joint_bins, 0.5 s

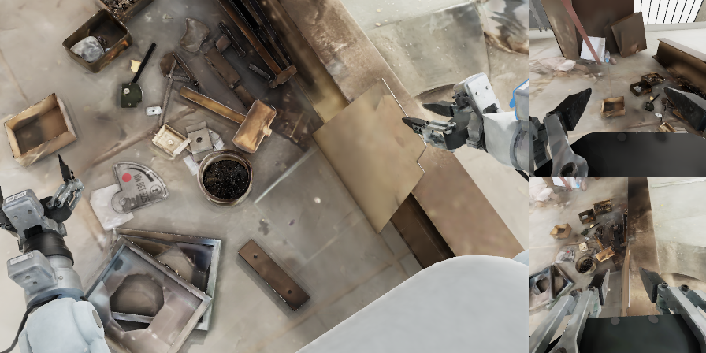R joints -132 55 80 137 60 -40 -8, 288 -369 387, 69 15 -71, 8 -99 -13, 46. L joints 77 -78 -31 -114 -11 24 4, 543 209 373, 95 -14 -28, -14 -99 0, 101. Camera 118 28 1201, 25 -15 -96, -53 -85 0

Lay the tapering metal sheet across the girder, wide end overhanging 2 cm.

91 128 140 132 143 136 132 115 128 128 128 128 128 128 128 255
